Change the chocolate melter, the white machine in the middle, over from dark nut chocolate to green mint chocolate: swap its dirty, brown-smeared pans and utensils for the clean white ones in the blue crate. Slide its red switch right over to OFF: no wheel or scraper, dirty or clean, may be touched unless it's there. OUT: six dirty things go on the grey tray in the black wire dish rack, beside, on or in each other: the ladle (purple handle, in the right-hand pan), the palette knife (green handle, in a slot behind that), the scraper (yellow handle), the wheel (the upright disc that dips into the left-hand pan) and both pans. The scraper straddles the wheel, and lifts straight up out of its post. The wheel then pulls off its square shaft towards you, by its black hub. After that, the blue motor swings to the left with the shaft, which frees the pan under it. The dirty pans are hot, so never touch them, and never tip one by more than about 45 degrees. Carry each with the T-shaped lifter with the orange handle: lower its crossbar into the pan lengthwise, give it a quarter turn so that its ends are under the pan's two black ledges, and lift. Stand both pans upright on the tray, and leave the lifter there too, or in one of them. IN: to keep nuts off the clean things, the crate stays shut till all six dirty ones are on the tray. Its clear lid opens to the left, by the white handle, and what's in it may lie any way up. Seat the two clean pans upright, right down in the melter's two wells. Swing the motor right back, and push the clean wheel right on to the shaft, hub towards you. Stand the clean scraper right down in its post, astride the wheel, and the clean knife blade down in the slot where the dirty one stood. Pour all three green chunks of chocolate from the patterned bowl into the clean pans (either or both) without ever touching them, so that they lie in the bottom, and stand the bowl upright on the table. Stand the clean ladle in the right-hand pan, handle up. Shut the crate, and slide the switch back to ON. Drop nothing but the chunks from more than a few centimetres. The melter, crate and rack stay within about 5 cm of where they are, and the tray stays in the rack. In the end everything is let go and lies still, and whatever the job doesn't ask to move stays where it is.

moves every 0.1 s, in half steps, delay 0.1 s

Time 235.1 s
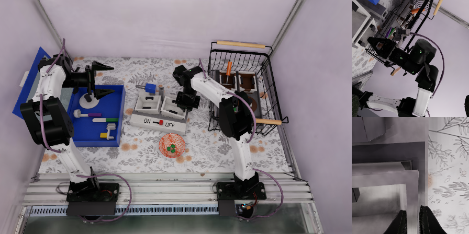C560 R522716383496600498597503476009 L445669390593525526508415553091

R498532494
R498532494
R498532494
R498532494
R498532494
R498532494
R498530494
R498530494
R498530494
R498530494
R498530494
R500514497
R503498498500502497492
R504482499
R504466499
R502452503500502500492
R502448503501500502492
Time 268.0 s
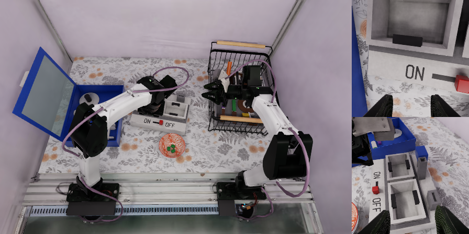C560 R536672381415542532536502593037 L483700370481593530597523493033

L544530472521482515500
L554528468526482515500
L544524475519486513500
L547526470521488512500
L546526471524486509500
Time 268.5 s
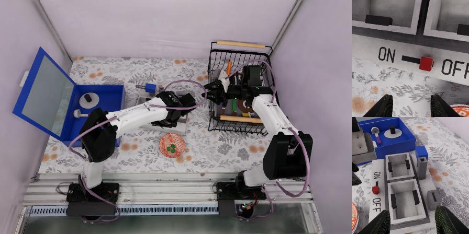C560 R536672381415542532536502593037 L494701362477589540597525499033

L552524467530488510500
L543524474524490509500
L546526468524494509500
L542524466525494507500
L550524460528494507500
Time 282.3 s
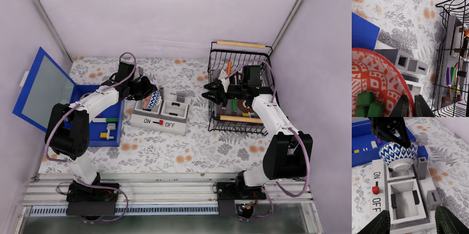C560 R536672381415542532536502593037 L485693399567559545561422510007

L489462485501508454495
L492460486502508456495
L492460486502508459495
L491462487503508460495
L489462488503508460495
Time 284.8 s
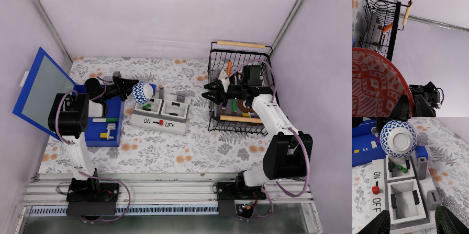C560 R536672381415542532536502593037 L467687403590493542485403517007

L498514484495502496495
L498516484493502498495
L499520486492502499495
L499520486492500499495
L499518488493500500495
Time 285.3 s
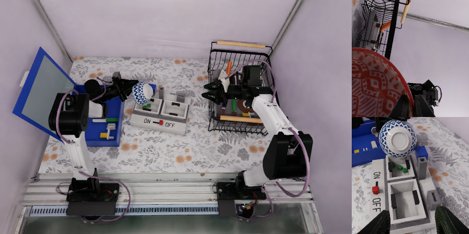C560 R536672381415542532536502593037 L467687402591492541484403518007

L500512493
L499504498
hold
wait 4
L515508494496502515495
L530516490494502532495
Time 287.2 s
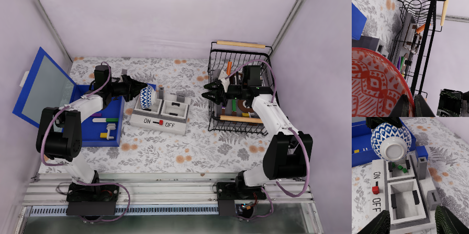C560 R536672381415542532536502593037 L478684395585533541527406518007

L538470450522502543495
L536476451523502545495
L537480448525502544495
L537480448525502544495
L535484447525500544495
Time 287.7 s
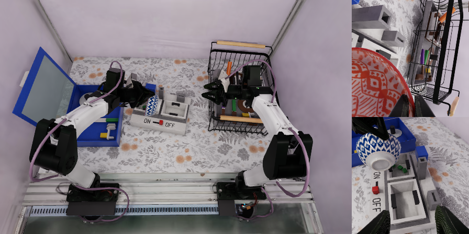C560 R536672381415542532536502593037 L487686383574553542554417510007

L533490446525500544495
L533494446522500543495
L528500447522498543495
L525504447520498545495
L525504447522498543495
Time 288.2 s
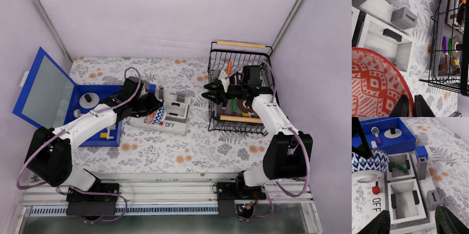C560 R536672381415542532536502593037 L495689372561567544573432503007

L527504448521498542495
L526502451521496542495
L527500453521496542495
L530502456521494542495
L535504460520494540495
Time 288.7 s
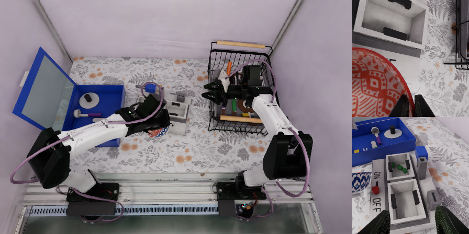C560 R536672381415542532536502593037 L502695358544578546589454494007

L536508461520492540495
L532514459518492541495
L531514458518492541495
L531514458518492541495
L529516459519492543495
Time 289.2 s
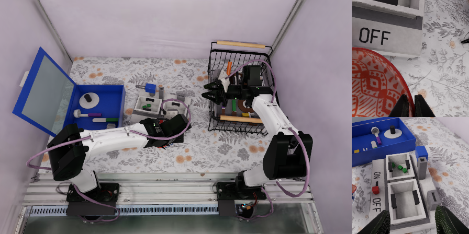C560 R536672381415542532536502593037 L511702346525584549597478488007

L529520459519492543495
L526522458520492545495
L528526460522492546495
L527528463523494548495
L512512479520494537495
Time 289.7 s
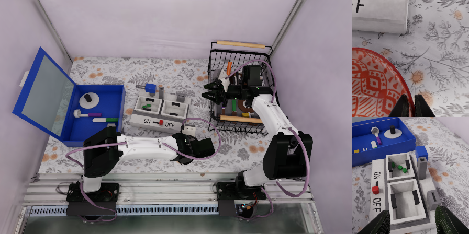C560 R536672381415542532536502593037 L522711335505585553599502487007

L508508491520496530495
L506502501518496524495
L515498507520496520495
L516500505519498519495
L503502508517500517495
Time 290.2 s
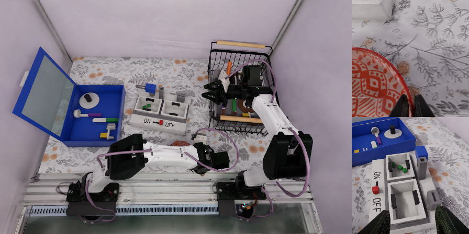C560 R536672381415542532536502593037 L529718333497583556599512489007

L494498509515500517495
L492494513515500514495
L495492516514500512495
L495494514514500512495
L493500510513502511495
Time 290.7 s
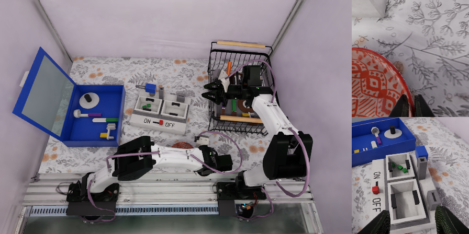C560 R536672381415542532536502593037 L530720333494582557598515489007

L493506508513502511495
L489508505511502512495
L489508505511502512495
L489508505511502512495
L489508505510502510495
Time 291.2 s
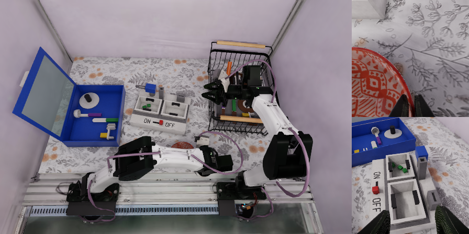C560 R536672381415542532536502593037 L530721333494581558598515489007

L489508505510502510495
L489508505510502510495
L488508504510500510495
L490508503506500508495
L490506500502500506495
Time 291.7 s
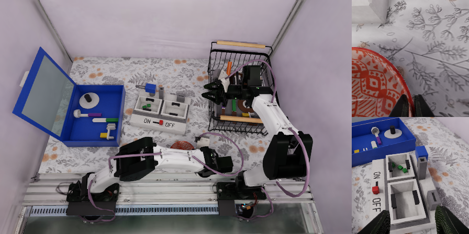C560 R536672381415542532536502593037 L530721334492578562598518489007

L490504500
L490504500
L490504500
L493504500
L493504500
L494504499
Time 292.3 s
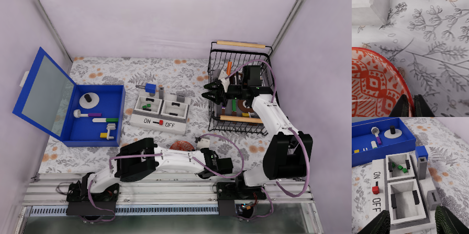C560 R536672381415542532536502593037 L530721334492578563598519489007

L496504498
L498504497
L499504498
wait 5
L499502498498500501540
L499502498498500501540
L500500500500500500533
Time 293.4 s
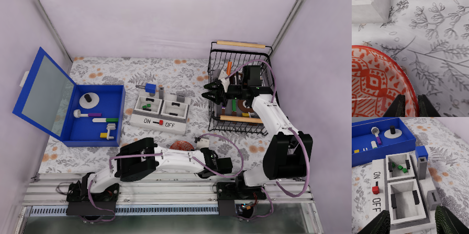C560 R536672381415542532536502593037 L528723334490579560597520489044

L507490500
L510484497505502496500
L510484497505502496500
L510484497505502496500
L508484501505502496500
L510486503
L505458486504502499500
L501430472504502502500
L502406456503502500500
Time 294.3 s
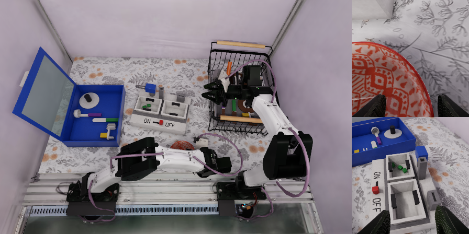C560 R536672381415542532536502593037 L528721333488579560597522490045

L500392450502502496500
L482392456493502498500
L468390464486502498500
L458392496471506501500
L454400522459510505500
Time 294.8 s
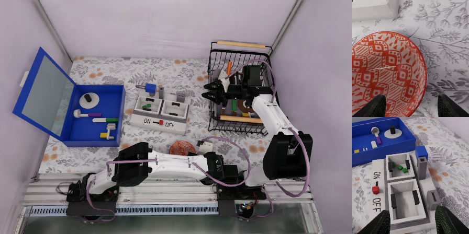C560 R536672381415542532536502593037 L527706324490580559596522485045

L452420550453514507500
L452438570452518508500
L458456561456522508500
L466462555460526502500
L473462555462528496500
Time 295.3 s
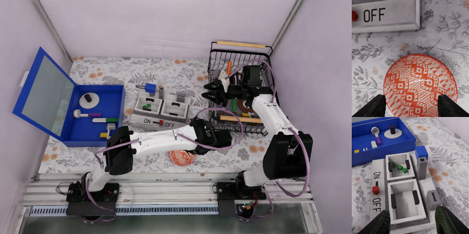C560 R536672381415542532536502593037 L519697339487591539595524478045

L477458559464530492500
L485460543472524489500
L484460546477524485500
L484466546477528485500
L482464560476530481500
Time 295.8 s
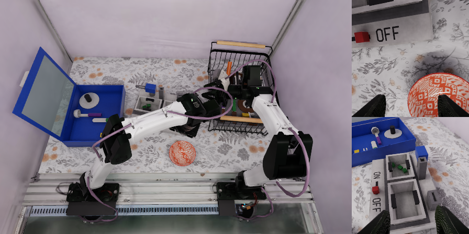C560 R536672381415542532536502593037 L513694352491597524592518464045

L488462551483522480500
L484468556485522479500
L486476552486526481500
L486474562485530476500
L494476549489526478500
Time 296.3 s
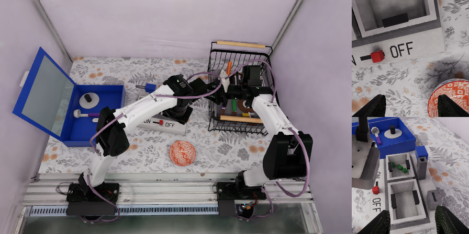C560 R536672381415542532536502593037 L508691363499598518589509456045

L485482558492524479500
L487492557492528479500
L485492568494530475500
L497492557496526478500
L493494568499526476500
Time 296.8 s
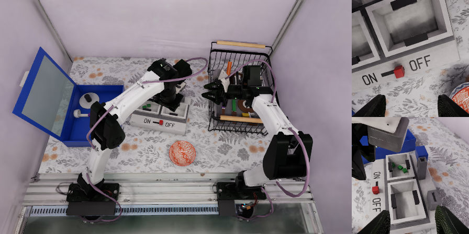C560 R536672381415542532536502593037 L499688376507599514586501449045

L495498568502528476500
L490498577503530473500
L497498564504524475500
L491496569507526475500
L491496569508528474500
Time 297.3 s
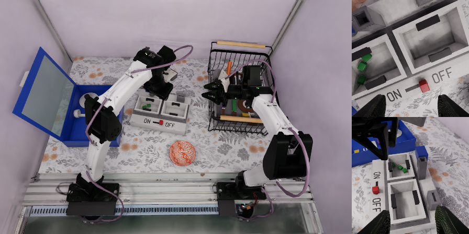C560 R536672381415542532536502593037 L492687387515598514581496442045

L485496581511530472500
L493496568511524475500
L487498569512524476500
L488496571517528475500
L483496582519532471500
